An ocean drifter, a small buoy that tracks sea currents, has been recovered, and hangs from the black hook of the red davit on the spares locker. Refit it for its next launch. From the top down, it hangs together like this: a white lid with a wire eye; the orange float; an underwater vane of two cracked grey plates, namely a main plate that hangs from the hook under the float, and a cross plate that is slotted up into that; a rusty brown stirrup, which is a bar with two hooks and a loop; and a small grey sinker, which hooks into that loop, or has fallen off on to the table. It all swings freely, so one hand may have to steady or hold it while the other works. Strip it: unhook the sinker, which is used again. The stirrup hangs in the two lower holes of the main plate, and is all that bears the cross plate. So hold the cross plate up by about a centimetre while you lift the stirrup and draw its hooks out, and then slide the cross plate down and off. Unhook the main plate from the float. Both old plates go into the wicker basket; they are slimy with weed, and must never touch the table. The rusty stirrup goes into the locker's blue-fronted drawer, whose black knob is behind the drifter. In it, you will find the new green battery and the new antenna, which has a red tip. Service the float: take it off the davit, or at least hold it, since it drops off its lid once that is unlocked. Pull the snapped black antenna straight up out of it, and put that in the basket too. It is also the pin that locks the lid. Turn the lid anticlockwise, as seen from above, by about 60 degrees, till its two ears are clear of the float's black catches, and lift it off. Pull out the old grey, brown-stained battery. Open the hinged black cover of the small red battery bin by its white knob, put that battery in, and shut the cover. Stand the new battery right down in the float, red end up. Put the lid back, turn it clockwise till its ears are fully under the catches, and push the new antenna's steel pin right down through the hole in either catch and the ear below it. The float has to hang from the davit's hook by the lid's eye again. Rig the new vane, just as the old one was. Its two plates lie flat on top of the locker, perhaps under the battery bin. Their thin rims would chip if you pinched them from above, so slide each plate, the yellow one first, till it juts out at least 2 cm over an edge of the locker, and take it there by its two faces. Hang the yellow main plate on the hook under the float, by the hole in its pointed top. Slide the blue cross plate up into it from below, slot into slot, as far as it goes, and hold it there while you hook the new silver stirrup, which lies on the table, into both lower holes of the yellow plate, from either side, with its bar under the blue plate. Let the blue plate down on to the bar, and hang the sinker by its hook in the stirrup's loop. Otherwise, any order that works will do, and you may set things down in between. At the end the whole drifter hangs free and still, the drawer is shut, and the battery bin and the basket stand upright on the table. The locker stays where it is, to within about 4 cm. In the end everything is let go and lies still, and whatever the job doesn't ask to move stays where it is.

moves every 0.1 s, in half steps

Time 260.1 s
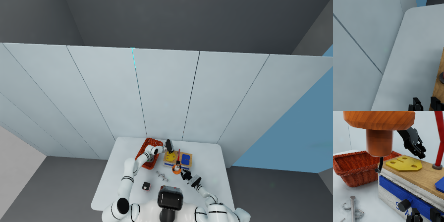C547 R544810352447542574582501558024e609738259 L526802402553574541525533409025e451723326

R550464524 L506508499
R561458529 L502510500
R542472522 L504506499
R542472522 L503502491
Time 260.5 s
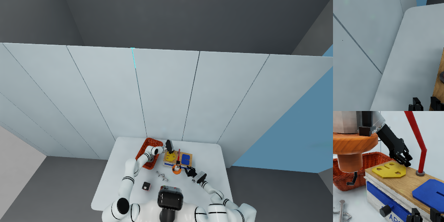C547 R553804357447542574582501558024e616730263 L527803401553574541526532409025e452724326

R548466525 L501500484
R562458531 L496502485
R546470523 L493500493
R545470525500502498500 L498500486
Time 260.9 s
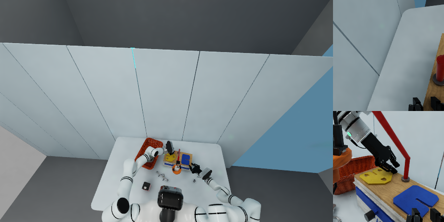C547 R562798361447543574582501558024e621722268 L527803398553574541526532409025e449724325

R549466531 L501500480
R541470528500502500500 L499502484
R520482525491512507500 L496502485
R504492524482522517500 L497502478
